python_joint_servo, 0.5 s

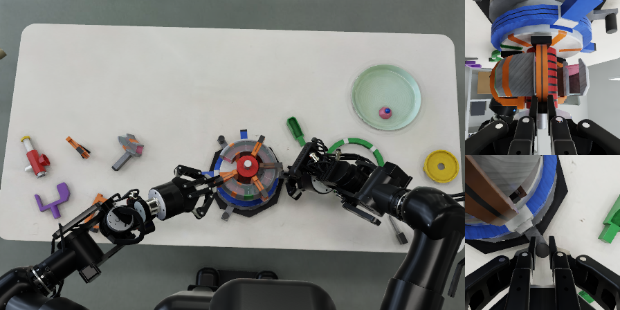R joints 84 -19 -40 75 -84 8 8, 384 -108 45, 22 40 -89, 87 -49 0, 19. L joints -16 39 -43 -109 -46 18 14, 330 77 167, 43 -75 -50, 87 49 1, 13. Camera 140 29 1358, 21 1 -98, 5 -100 0
right.servo_j([1.458, -0.326, -0.692, 1.317, -1.460, 0.135, 0.133])
right.gripper.move(0.019)
left.servo_j([-0.285, 0.685, -0.749, -1.900, -0.798, 0.315, 0.245])
left.gripper.move(0.013)

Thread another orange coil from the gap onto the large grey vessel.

right.servo_j([1.462, -0.358, -0.694, 1.412, -1.451, 0.128, 0.063])
right.gripper.move(0.017)
left.gripper.move(0.000)
